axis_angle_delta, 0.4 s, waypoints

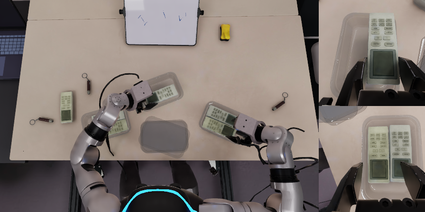R 227 -248 74, 24 55 -80, 91 -41 -1, 53. L 347 22 69, 25 -68 -69, -93 -37 2, 43. Camera 153 -13 846, 21 1 -98, -2 -100 -2

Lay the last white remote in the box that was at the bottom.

right position: 0.0 0.0 0.0; gripper: 5.4
left position: 0.6 -0.5 0.7; rotation: -0.40 -0.31 -0.86 2.3; gripper: 0.0
